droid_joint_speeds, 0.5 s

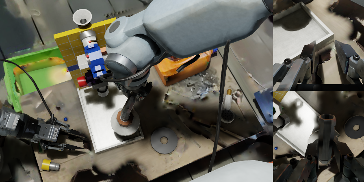R joints 68 73 -113 111 -134 16 44, 389 -82 185, 2 0 -100, -75 -66 -2, 22. L joints 3 -45 60 -69 -36 -33 75, 365 93 51, -43 -72 -55, -81 58 -12, 31. Camera 100 30 984, 35 -15 -92, -39 -92 0

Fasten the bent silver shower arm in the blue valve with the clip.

[0.07, -0.01, 0.13, 0.01, -0.28, -0.32, 0.19, 1.00, -0.10, 0.26, 0.03, -0.36, 0.47, -0.06, -0.08, 0.71]
